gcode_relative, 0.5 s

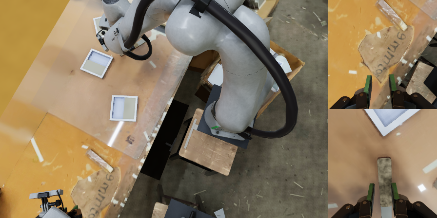R 530 -430 36, 0 0 -100, 81 -58 -1, 32. L 391 269 232, 11 -16 -98, -85 -53 0, 32. Camera 165 8 1007, 9 -22 -97, -93 -37 0

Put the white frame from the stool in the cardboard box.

T1 G91 G1 X-27.2 Y97.9 Z18.9 A0.1 B-0.4 C-14.5 S32.1
T2 G91 G1 X0.1 Y0.6 Z0.4 A0.0 B0.0 C0.0 S31.8
